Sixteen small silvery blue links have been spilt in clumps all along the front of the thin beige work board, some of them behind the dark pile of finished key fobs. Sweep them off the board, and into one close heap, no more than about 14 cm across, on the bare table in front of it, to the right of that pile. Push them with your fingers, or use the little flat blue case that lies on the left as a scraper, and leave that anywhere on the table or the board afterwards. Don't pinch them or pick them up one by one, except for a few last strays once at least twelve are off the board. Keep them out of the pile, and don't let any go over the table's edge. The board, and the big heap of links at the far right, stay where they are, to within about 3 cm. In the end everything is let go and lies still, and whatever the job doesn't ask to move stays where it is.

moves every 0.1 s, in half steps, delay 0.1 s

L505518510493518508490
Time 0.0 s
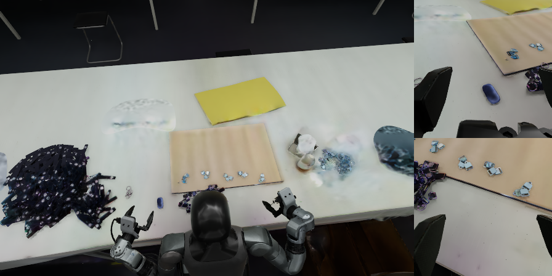C558 R569738324456559567587509549082e578732263 L435738312528523593596496473082e457747250

L512534521487536515490
L517560535478558528494
L523574542471572534500e422460520
L527586544469578538500e413452538
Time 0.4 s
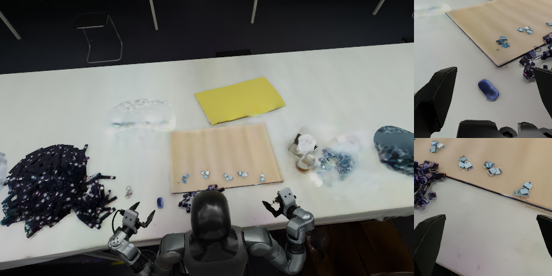C558 R569738324456559567587509549082e578732263 L438743317547535581586503449072e450744252

L529590542467580536500
L527590542469580536500
L523590540467580538500
L518580527470568532500
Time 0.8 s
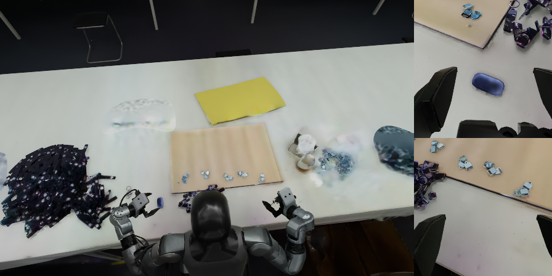C558 R569738324456559567587509549082e578732263 L443757326567560544550507414072e437737264

L513568517472554526500
L506544502483530515500
L500522498491514507500
L496506498
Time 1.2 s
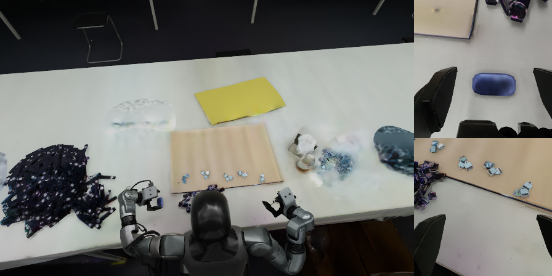C558 R569738324456559567587509549082e578732263 L446768329567573514521499402072e432731277

L494494506
L493490508
L495488510
L497490508
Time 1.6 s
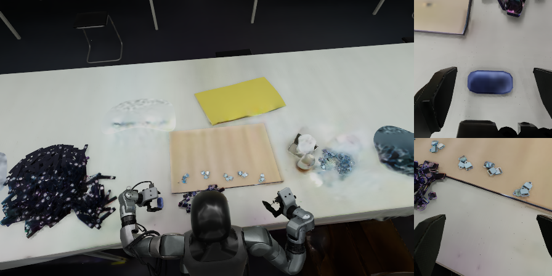C558 R569738324456559567587509549082e578732263 L446769328566574512520498402072e432731277

L498492506
L500496502
hold
hold
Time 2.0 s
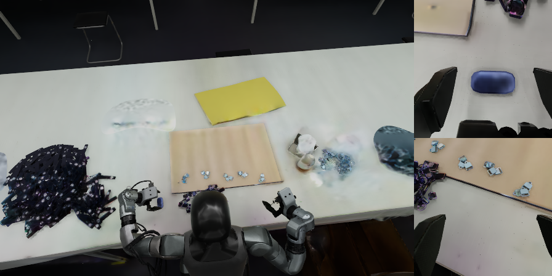C558 R569738324456559567587509549082e578732263 L446768329566574513520499402072e432731278

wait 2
L492526495
L485550489
L487556489
L493546491
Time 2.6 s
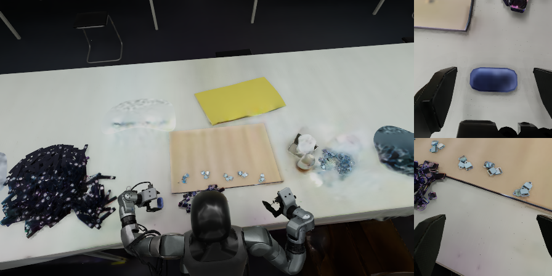C558 R569738324456559567587509549082e578732263 L445772328567573514521500402072e433732278

L498532498e497492512
L500526498e495486512
L502516496498502500494
L506510496498502498494
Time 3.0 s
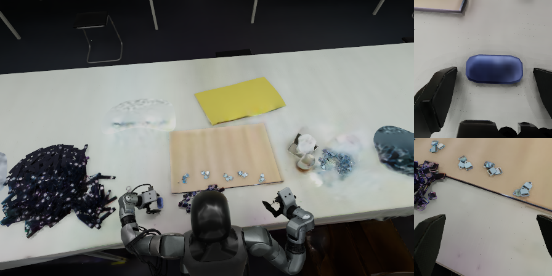C558 R569738324456559567587509549082e578732263 L444777328566574513520500402071e433731280

L502506498498502500477
L502506498498500500480
L500506498498500500489e496490504
L500506498498500500493e496490502
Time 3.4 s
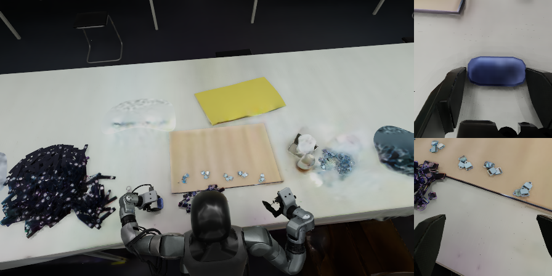C558 R569738324456559567587509549082e578732263 L444777328566574513519500402055e433731280

L502506496498500500493
L502506496498500500493
L502506496
L500506496
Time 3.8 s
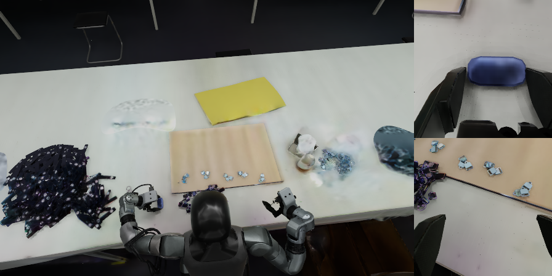C558 R569738324456559567587509549082e578732263 L444777328566574513519500402055e432730280

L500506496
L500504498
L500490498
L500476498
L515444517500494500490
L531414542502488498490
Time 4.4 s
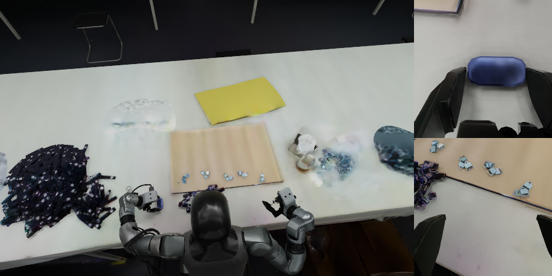C558 R569738324456559567587509549082e578732263 L444776327566575512520498402055e431729280

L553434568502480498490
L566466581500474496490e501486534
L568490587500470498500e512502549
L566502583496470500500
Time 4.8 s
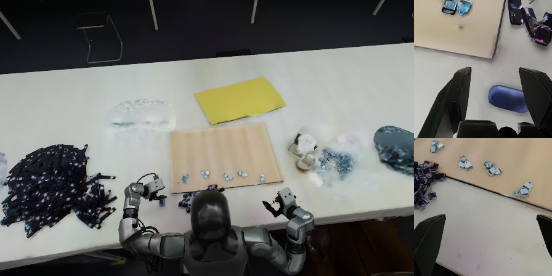C558 R569738324456559567587509549082e578732263 L453765340564574522531501405045e430725282

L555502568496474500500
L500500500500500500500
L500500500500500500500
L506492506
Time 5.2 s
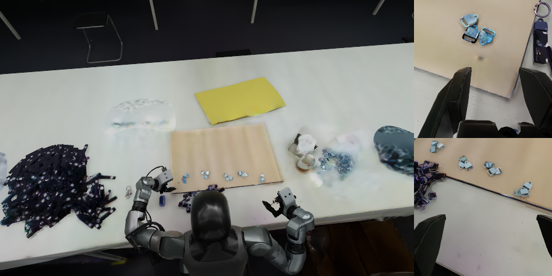C558 R569738324456559567587509549082e578732263 L460767347563573526540498409045e433727289

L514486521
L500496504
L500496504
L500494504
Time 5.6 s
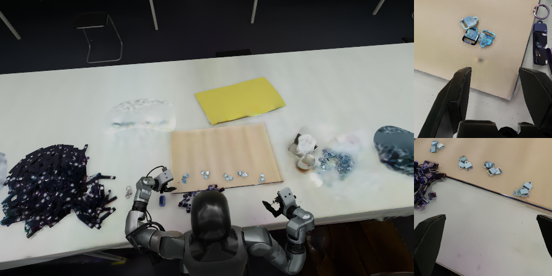C558 R569738324456559567587509549082e578732263 L461766349563573527541499409045e433727289

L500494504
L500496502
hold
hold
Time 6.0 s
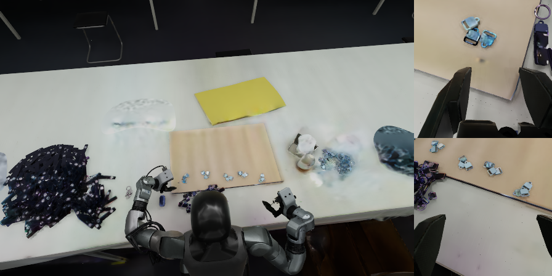C558 R569738324456559567587509549082e578732263 L461765349563573527541499409045e433727289

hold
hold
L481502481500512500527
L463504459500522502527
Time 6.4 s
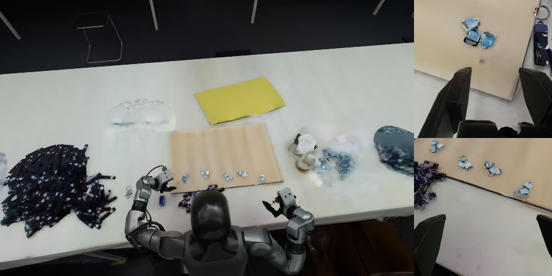C558 R569738324456559567587509549082e578732263 L461765349563572527540500408050e433726289

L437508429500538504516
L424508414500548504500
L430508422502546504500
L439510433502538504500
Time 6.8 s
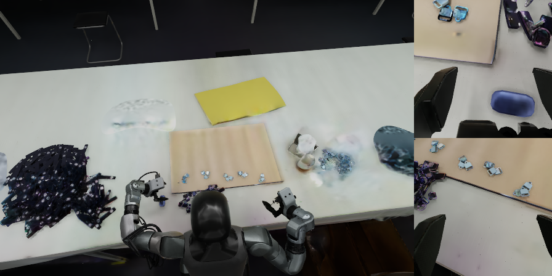C558 R569738324456559567587509549082e578732263 L451766337568573513519500402071e431725285

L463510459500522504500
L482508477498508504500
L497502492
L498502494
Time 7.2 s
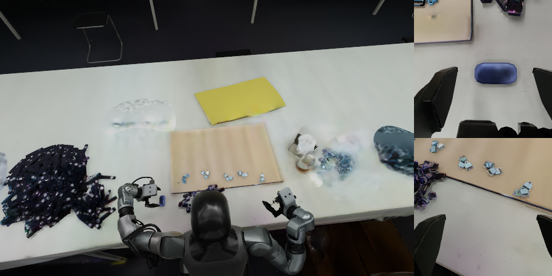C558 R569738324456559567587509549082e578732263 L445767331567574505506501400071e431724285

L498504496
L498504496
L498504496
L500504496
